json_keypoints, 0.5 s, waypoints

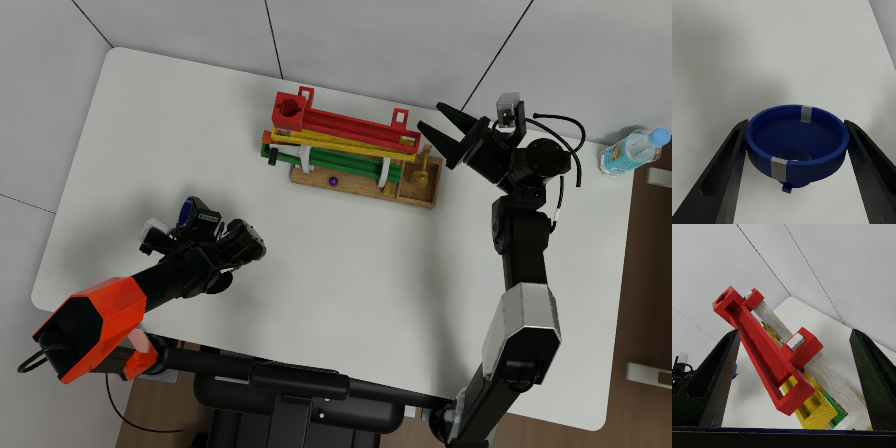R 492 -125 297, 44 90 -2, 73 -37 -57, 71. L 286 276 104, 59 58 -55, 80 -36 47, 63. Camera 163 -35 1047, 17 3 -98, 21 -98 1
{"right": {"points": [439.1, -232.9, 299.8, 458.5, -108.1, 323.0, 525.2, -142.1, 270.9]}, "left": {"points": [215.1, 205.4, 171.0, 319.7, 260.4, 124.2, 252.8, 290.7, 84.6]}}

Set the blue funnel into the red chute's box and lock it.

{"right": {"points": [438.8, -232.8, 299.7, 457.9, -107.9, 323.3, 525.3, -142.2, 270.8]}, "left": {"points": [221.0, 198.8, 249.8, 340.6, 209.7, 229.1, 325.9, 240.9, 204.2]}}
